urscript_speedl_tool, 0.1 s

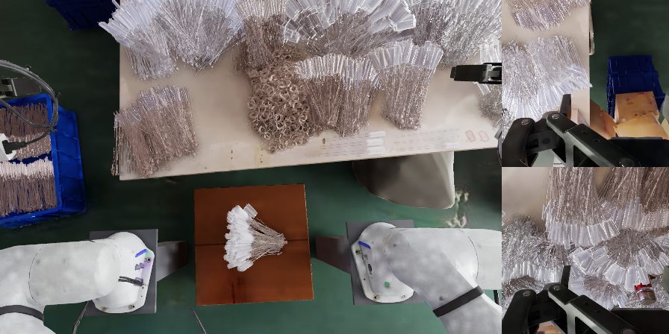R 435 553 293, -4 88 48, -100 -4 -1, 88. L -443 541 263, -2 86 51, -100 1 -5, 88. Camera 950, 0 98 19, 100 0 0

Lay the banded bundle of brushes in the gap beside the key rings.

speedl(in_tool([0.000, 0.000, 0.000, 0.00, 0.00, 0.00]), a=5) # right
rq_move(1) # right
speedl(in_tool([0.052, -0.209, 0.063, 0.22, 0.24, 0.44]), a=5) # left
rq_move(2) # left
